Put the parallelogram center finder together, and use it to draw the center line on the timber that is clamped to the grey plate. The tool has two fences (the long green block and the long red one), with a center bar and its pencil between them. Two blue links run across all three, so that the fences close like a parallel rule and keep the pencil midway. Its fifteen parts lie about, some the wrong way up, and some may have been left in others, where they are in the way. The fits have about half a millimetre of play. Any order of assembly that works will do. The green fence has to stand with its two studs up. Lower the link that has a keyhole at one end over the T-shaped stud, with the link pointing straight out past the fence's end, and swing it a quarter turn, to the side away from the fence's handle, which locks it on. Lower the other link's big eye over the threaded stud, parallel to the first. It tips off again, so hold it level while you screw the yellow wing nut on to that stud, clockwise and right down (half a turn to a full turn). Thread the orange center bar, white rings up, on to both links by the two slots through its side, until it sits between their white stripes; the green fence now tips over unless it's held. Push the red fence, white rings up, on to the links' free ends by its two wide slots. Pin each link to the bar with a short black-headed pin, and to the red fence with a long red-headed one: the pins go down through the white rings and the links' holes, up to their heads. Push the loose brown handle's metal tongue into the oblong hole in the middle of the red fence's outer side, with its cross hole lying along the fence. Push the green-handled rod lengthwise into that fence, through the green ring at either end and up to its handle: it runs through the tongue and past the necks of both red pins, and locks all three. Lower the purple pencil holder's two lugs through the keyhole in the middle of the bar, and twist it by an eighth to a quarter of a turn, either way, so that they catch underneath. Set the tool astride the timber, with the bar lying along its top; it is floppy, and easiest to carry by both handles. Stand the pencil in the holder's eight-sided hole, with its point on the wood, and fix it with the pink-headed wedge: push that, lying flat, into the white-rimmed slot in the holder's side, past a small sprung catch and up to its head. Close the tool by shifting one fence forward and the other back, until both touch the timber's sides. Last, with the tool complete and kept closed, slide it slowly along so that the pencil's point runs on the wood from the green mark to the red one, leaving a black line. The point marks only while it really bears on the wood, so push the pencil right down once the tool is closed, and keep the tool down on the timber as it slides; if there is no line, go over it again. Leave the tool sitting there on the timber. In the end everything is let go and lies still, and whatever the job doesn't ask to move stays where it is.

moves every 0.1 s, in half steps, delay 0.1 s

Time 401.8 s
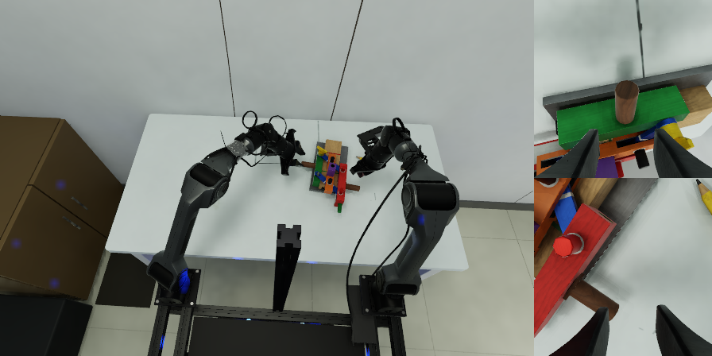C560 R583732382491599507591505540034 L532735396564576508518475595039

R518498507492548508500
R518498509492546508500
R518498509492546508500
R516498509492546508500
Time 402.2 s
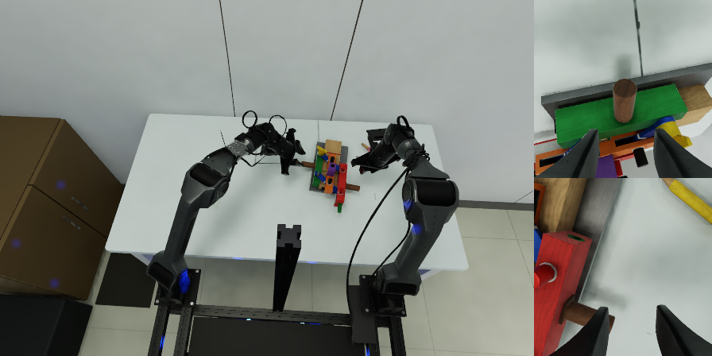C560 R586734385489599507598510514034 L532735397565576508518475595039

R516498507490546508500
R518500507490546508500
R518500507490546508500
R518500509490546508500
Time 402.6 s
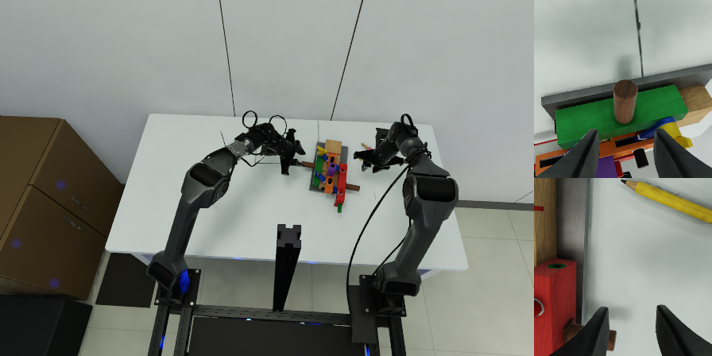C560 R589736387486599507598515488034 L532735396564576508518475595039

R518500509490546508500
R518500509490546508500
R518500509490546508500
R516500509490546508500
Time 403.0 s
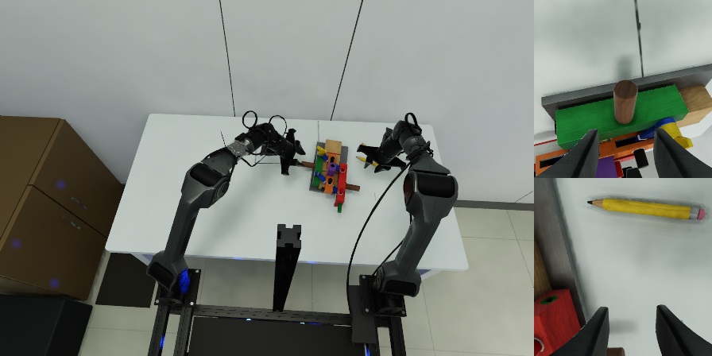C560 R592738390483598507591518462034 L532735396564576508518475595039

R516500509490546508500
R516500507490546508500
R518500507490546510500
R518500509490544510500
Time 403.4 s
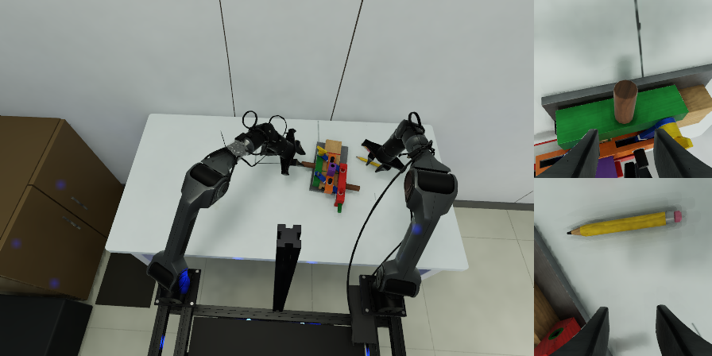C560 R595740393481598508576520439034 L532735396564576508518475595039

R518500509490544510500
R516500509490544510500
R516500509490544510500
R516500509490546510500
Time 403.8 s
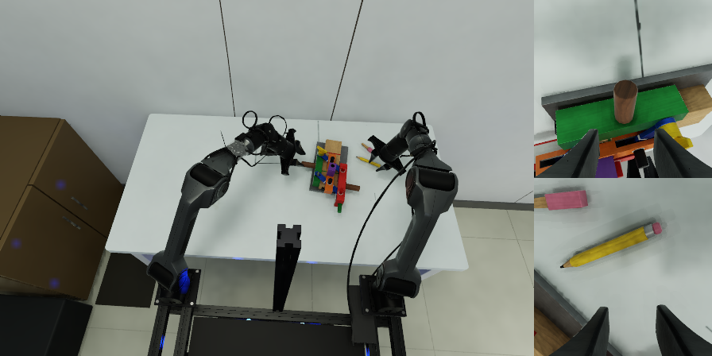C560 R598742396478597510557521421034 L532735396564576508518475595039

R516500507488546511500
R514500507488546511500
R514498507488544511500
R514498507488544511500
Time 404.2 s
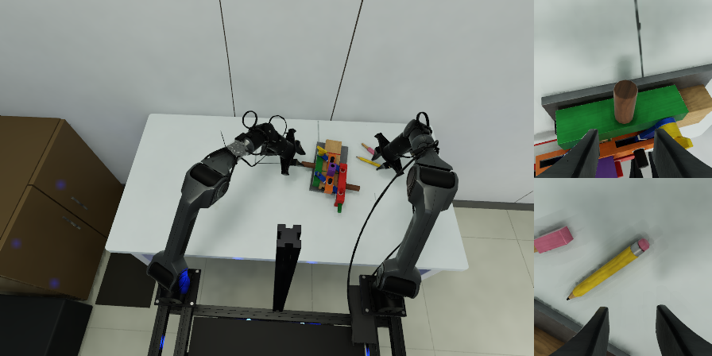C560 R600744398476596512533519408034 L532735396564576508518475595039

R514498507488544511500
R514498507488544511500
R514500505488544511500
R514498505489542513500
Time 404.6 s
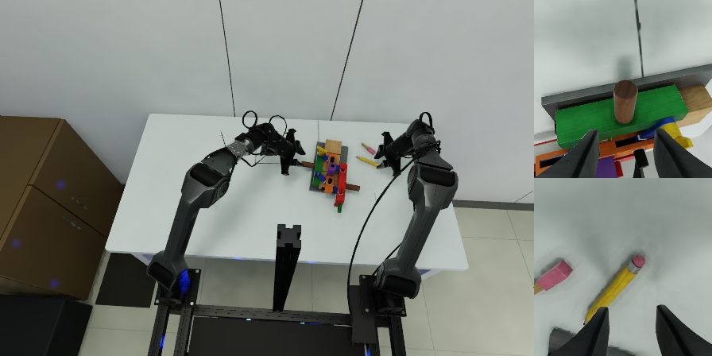C560 R603746401474596514507516402034 L532735396564576508518475595039

R508494502492530508500
R508494502492528508500
R506494502490532510500
R506492502492526508500
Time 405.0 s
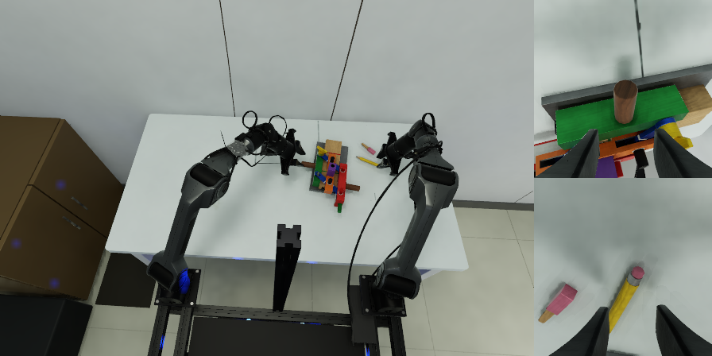C560 R605748402472595515487512402034 L532735396564576508518475595039

R506492500490530508500
R506492500490534510500
R506492500489540513500
R506492498487542515500
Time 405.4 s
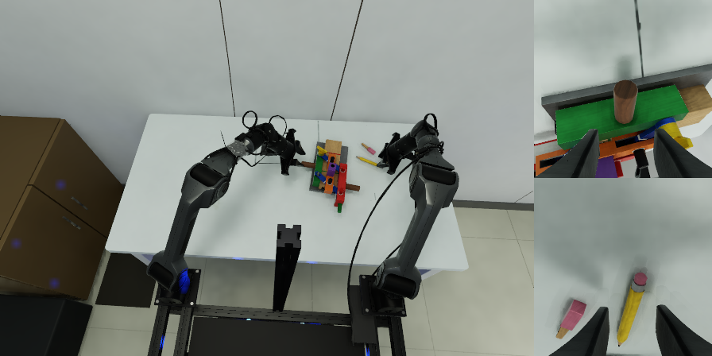C560 R606749404471594517468507406034 L532735396564576508518475595039

R502490496490528510500
R500488494492514506500
R498488494496504502500
R498488492
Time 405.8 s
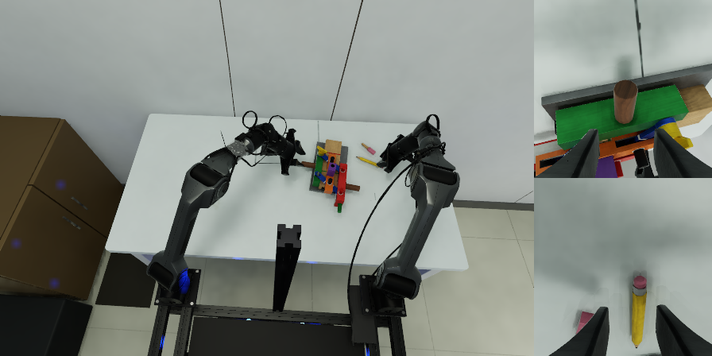C560 R607749404470593518453502412034 L532735396564576508518475595039

R498488492
R498488492
R498488492
R500490496
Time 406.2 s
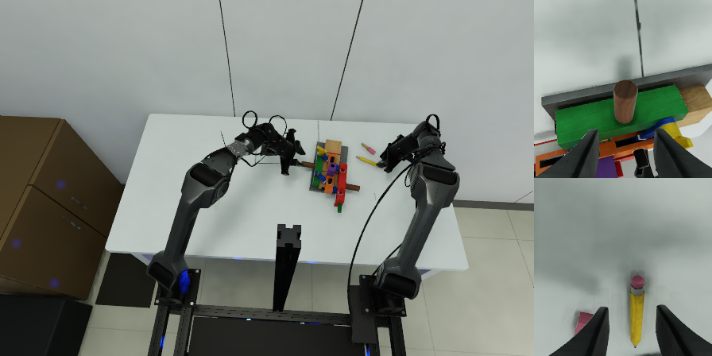C560 R606749404469593517453501412034 L532735396564576508518475595039

R502490498
R502492500
R502496502
hold
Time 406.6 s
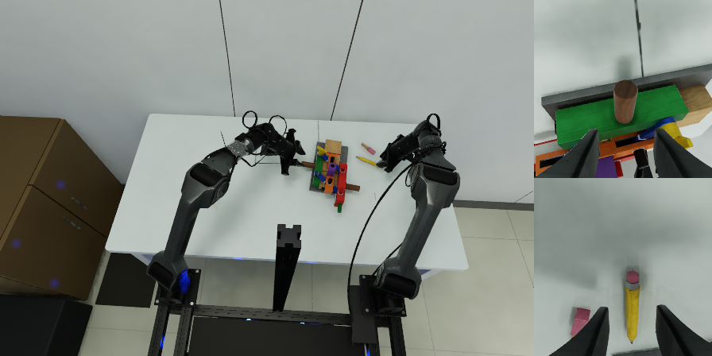C560 R606748403469593517453500412034 L532735396564576508518475595039

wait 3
R494512500
R490520500
R488522503
R486528501
R488530503
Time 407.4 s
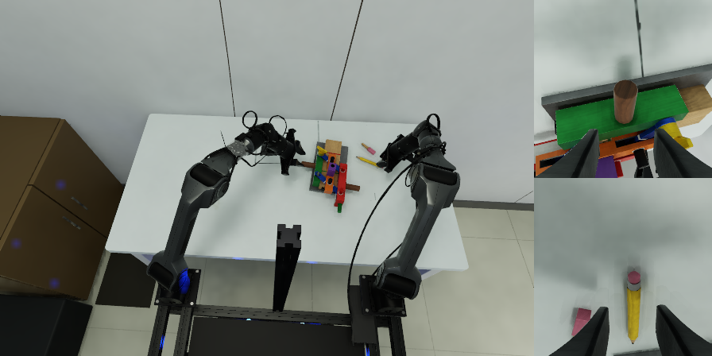C560 R606748403469593518453501412034 L532735396564576508518475595039

R488530501
R486532499
R486530501
R486530501
